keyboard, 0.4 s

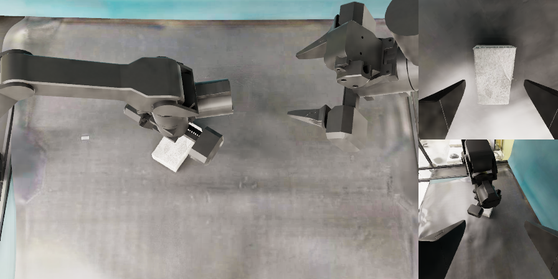R 115 500 236, -76 63 16, 19 -1 98, 86. L -86 749 237, -2 100 -1, 84 2 -54, 86. Camera 803, -3 95 30, 100 3 0

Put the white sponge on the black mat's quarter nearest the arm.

L> f9 s1 e1
